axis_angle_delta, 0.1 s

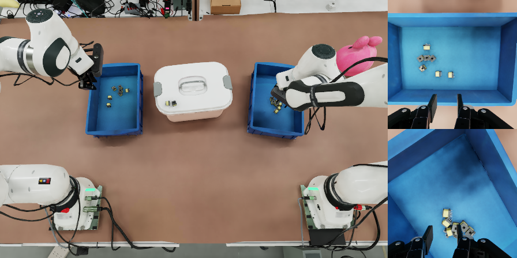R 381 -372 105, 0 0 -100, 63 78 0, 39. L 418 439 212, -1 0 -100, -100 -6 1, 34. Camera -87 23 1040, 35 0 -94, 0 -100 -1

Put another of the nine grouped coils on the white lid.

right position: -0.5 0.3 -3.1; rotation: -0.99 0.02 -0.13 0.2; gripper: 3.8
left position: 0.0 0.0 0.0; gripper: 3.3
